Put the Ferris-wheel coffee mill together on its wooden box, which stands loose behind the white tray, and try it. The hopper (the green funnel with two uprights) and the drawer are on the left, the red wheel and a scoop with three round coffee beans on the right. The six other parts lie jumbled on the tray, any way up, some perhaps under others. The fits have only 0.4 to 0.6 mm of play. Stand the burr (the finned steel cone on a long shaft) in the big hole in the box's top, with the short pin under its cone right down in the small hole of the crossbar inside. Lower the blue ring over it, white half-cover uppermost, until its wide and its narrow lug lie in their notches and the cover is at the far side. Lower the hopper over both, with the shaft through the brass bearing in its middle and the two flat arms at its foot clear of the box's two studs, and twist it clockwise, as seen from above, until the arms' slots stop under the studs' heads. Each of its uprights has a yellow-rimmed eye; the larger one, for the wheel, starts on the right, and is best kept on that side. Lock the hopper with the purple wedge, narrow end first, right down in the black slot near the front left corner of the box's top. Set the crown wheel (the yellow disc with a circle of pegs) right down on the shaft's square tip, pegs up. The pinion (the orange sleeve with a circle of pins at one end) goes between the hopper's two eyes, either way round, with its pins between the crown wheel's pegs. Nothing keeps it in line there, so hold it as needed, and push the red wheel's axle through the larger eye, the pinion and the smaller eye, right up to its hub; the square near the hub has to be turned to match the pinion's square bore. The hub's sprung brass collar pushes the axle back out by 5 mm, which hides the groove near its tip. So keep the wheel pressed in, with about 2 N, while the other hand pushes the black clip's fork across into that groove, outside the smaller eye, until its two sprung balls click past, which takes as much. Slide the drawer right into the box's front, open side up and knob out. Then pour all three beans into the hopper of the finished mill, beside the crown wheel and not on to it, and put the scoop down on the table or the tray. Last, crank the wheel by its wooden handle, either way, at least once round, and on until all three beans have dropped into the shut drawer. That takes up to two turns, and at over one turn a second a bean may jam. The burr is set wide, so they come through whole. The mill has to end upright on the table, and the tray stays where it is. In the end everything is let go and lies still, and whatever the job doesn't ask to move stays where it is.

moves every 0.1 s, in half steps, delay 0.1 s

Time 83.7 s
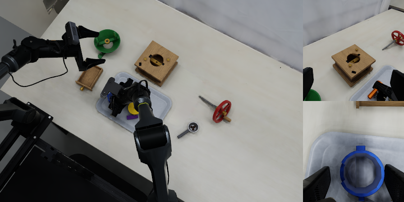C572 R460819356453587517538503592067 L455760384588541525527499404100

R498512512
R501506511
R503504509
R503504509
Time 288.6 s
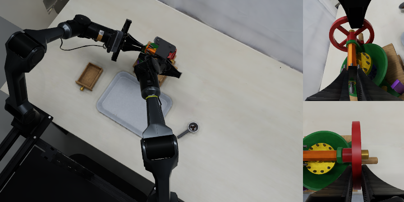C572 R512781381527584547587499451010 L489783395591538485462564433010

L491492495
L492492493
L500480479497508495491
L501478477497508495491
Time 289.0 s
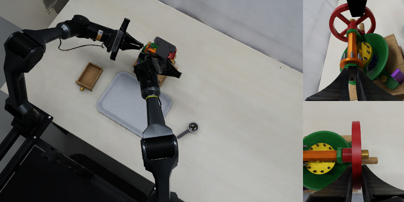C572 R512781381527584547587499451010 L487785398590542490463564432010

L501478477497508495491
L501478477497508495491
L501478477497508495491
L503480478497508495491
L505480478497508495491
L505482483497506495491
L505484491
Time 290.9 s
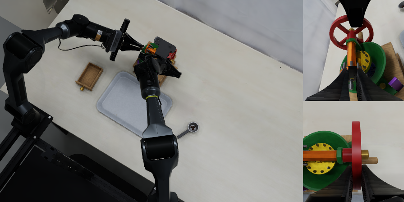C572 R512781381527584547587499451010 L487782395591539485462563433010

L508514509
L506514508
L505512506
L505510506
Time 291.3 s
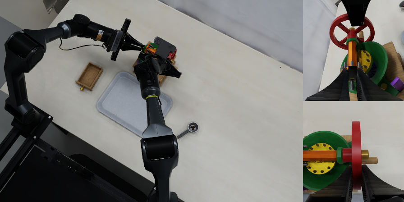C572 R512781381527584547587499451010 L488783396591539485462563433010

L503510505
L503510505
L503510505
L503508505
L501508503
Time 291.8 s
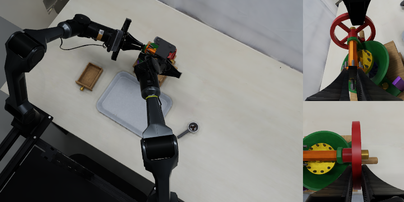C572 R512781381527584547587499451010 L489783396591539485462564433010

L500508500
hold
hold
hold
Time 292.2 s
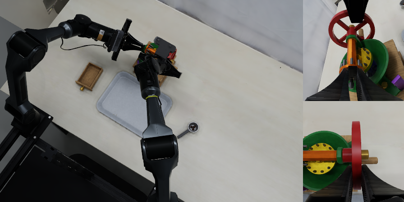C572 R512781381527584547587499451010 L489785397591539485462563433010

L499500502
L501502504
L500506506
L501508509
L501508509
L501508511
L503510511
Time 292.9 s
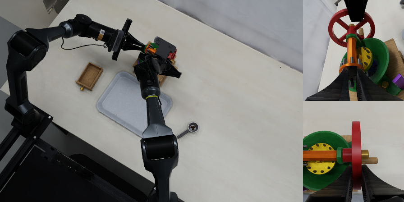C572 R512781381527584547587499451010 L489785397591539485462563433010

L504514514
L504516516
L505518516
L505518516
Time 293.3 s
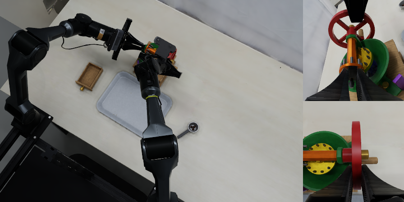C572 R512781381527584547587499451010 L489785397591537483461563433010

L500500500500500500491
L500500500
L501504503
L501504503
L497500501503496503491
L496496501505492506491
L495496503505492506491
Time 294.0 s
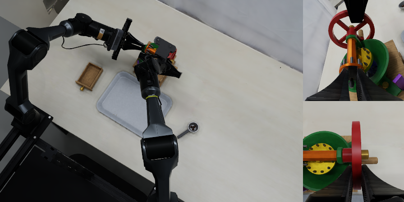C572 R512781381527584547587499451010 L489785397591537483461563433010

L493496502503494503491
L493496502
L492496504
L494496505
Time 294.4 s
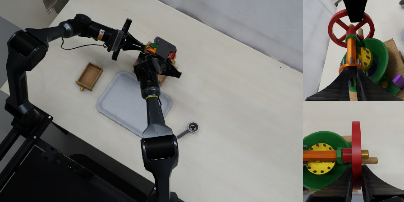C572 R512781381527584547587499451010 L489785397591539484461564433010

L494496505
L494496505
L494496505
L494498505
L496500505
L499500504
hold
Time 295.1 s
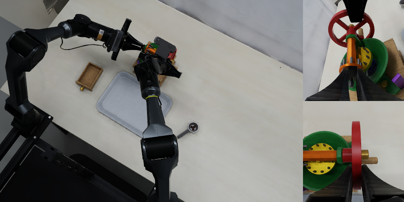C572 R512781381527584547587499451010 L488785397591539485462564433010

hold
hold
hold
L502500501498498499491
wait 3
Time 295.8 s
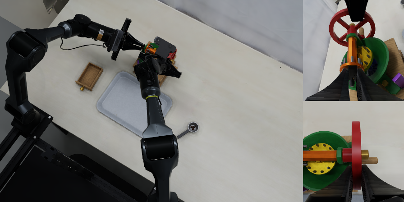C572 R512781381527584547587499451010 L488785397591539486462564433010

hold
L500502500
L501502498497502501491
hold
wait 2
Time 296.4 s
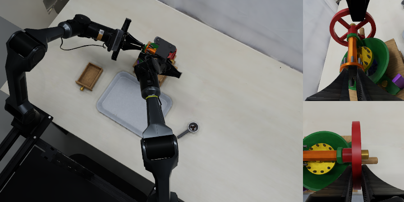C572 R512781381527584547587499451010 L488785397591539486463562431010

hold
L502502501
L503506503501502498491
L505508506
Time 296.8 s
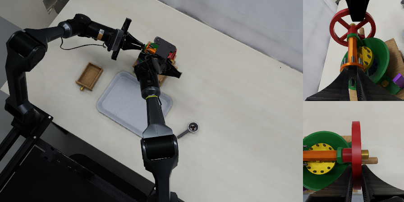C572 R512781381527584547587499451010 L488784397591539486462563432010

L505510506
L505508506
L505508506
L506510508
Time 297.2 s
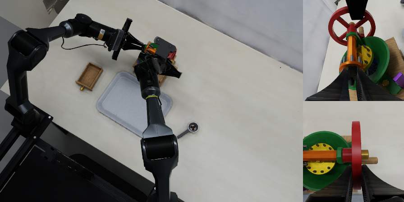C572 R512781381527584547587499451010 L489786398591539485462563432010

L505512510
L503512509
L504508508
L503506505
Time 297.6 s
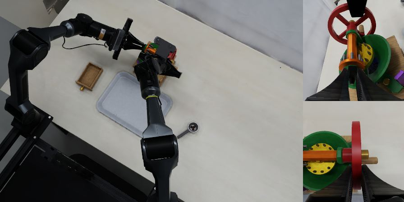C572 R512781381527584547587499451010 L489787398591539484461563433010

L503506505
L502506507
L502506507
L503506505
L502506507
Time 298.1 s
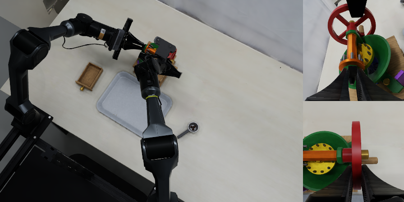C572 R512781381527584547587499451010 L489787398591538484461563433010

L502506507
L502506507
L498502506
L496500505502500501491
L496500505
hold
R500500500500500500514 L499500502502500501514
R500500500500500500514 L499500502502500501510
R500500500498500499510 L499500502502500501506
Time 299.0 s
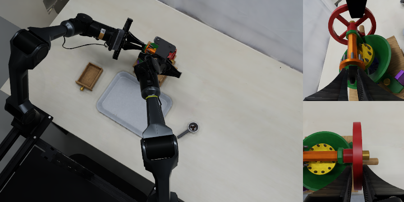C572 R511781381527583549588500452017 L489787399591538484462563433016

R509504492
R509504492
R509504492
R503482482497502501500 L477490501
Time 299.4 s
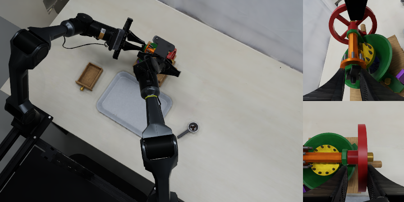C572 R510781382526583549588501452023 L489787399591538484462564433019

R498460474499502504500 L453480504498498499500
R498458460502502515500 L445474496491490495500
R501464450505502525500 L449470482482484490500
R509486444510504536500 L463476472477476487500
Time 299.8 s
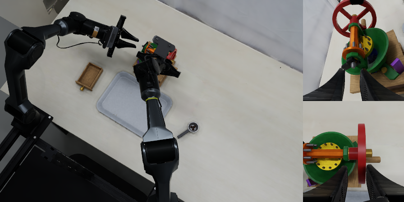C572 R509776379522584550588506453023 L482785401592538488465562430019

R523508440512508541500 L474478469472470483500
R532524439514514542500 L473486471471464485500
R530526438516518543500 L469492478473460487500
R528528437519522539500 L467500479474460490500
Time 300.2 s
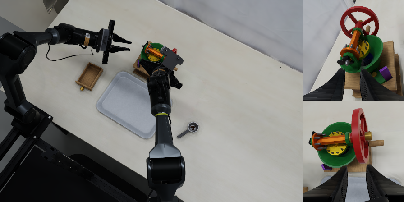C572 R508775371503582558583530453023 L477784397595531500482552417019

R528530437520526538500 L465502477475458492500
R528534435521530534500 L467500473477458493500
R528536435522534532500 L467500471477456493500
R530544430521538527500 L461504471479456493500
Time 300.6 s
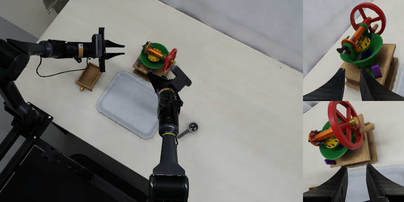C572 R510779361495573568567553448023 L471785393594530518505540409019

R531550426520542523500 L453510471480454496500
R534556425515542513500 L450512472482458499500
R528554429510538507500 L453514471483462501500
R523542446504528501500 L468508482489474501500
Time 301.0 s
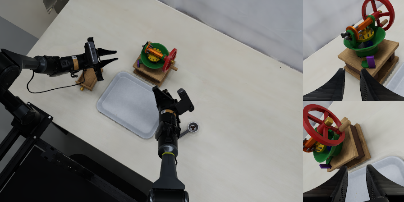C572 R513786350502564577549567444023 L464787388587533537528530409019

R524538451501524498500 L476506484492480500500
R522548444496524492500 L469508478491478501500
R523562434491526487500 L459514471487474502500
R523566432488526484500 L454518471486474504500
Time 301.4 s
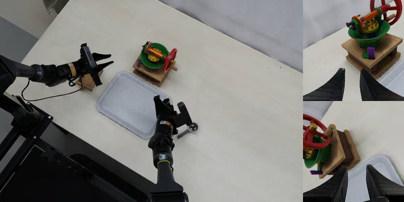C572 R515791343514561578542568439023 L459789385581536547540525412019

R528572429482524476500 L449526469484470505505
R527574427478522470500 L446530464482468505505
R525560441480516475500 L456522474486476504500
R525556445477514472500 L450528472482474505500
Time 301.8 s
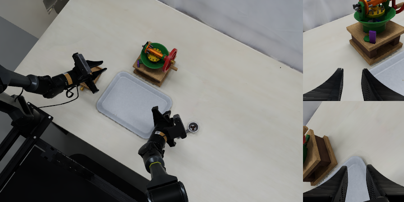C572 R517800334531563572543558431023 L452793380571544556553519417024

R523560444475512467500 L446534464479474508500
R521564446469510459500 L435544459472468510500
R523564446467508456500 L429550459469466511500
R522554450470506455500 L431554460467466513500
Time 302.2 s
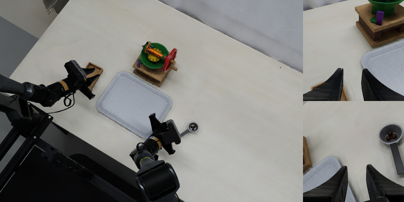C572 R519808327547563562548540422023 L444798374560554560565512425024

R520544456472504456500 L433556460467466513500
R518528468482504471500 L452538473476476509500
R518522468482504469500 L455536476478476510500
R519520466483502467500 L460534479478478510500
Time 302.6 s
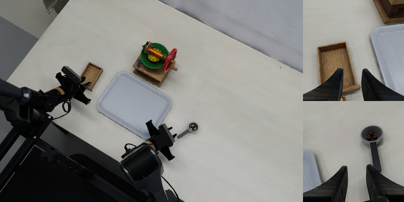C572 R520814322560559554554519418023 L435805369545567559577504436024

R518516468485502472500 L466528481481480509500
R518512474489504480500 L472524481483482507500
R517508480491504487500 L481520481486484506500
R516506482491502489500 L483518482486486504500
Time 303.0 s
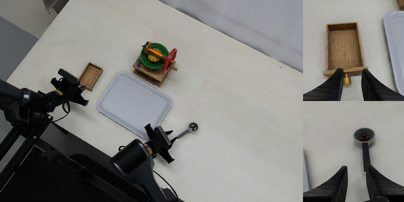C572 R520815320568552551556507418023 L430810366535575557584502446024

R515506484493502489500 L484518483488488505500
R515508486492502491500 L486516485490492505500
R515506486494502494500 L491512489494496505500
R512506487495504496500 L493510489494496505500
